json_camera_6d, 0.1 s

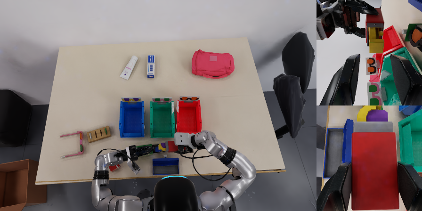R 79 180 925, -67 33 66, -4 -91 42, 45. L -32 191 912, 97 -19 16, -8 41 91, 36. Camera 1035, 0 -41 -91
{"right": {"position": [0.079, 0.180, 0.925], "rotation": [-0.742, -0.257, -0.619, -0.036, -0.907, 0.420], "gripper": 0.045}, "left": {"position": [-0.032, 0.191, 0.912], "rotation": [0.238, 0.894, -0.381, -0.076, 0.408, 0.910], "gripper": 0.036}}

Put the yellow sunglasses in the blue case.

{"right": {"position": [0.080, 0.180, 0.925], "rotation": [-0.742, -0.258, -0.619, -0.037, -0.906, 0.421], "gripper": 0.000}, "left": {"position": [-0.020, 0.189, 0.916], "rotation": [0.247, 0.889, -0.386, -0.075, 0.415, 0.907], "gripper": 0.031}}
